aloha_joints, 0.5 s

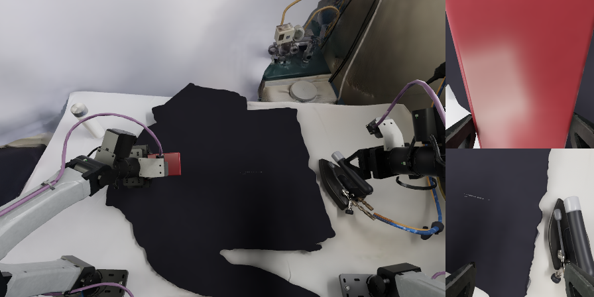R joints 10 70 75 -65 -13 -1, 276 -314 277, 45 31 -84, 29 -94 -19, 68. L joints -22 82 51 -27 2 68, 326 266 132, 48 -22 -85, -88 -6 -48, 72. Camera -6 19 816, 50 2 -86, 2 -100 -1
[-0.378, 1.433, 0.887, -0.469, 0.031, 1.182, 0.80, 0.173, 1.215, 1.312, -1.134, -0.227, -0.009, 0.76]

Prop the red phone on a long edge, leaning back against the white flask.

[-0.730, 1.571, 0.905, -0.009, -0.129, 1.259, 0.34, 0.497, 1.301, 1.075, -0.536, -0.397, 0.228, 0.55]
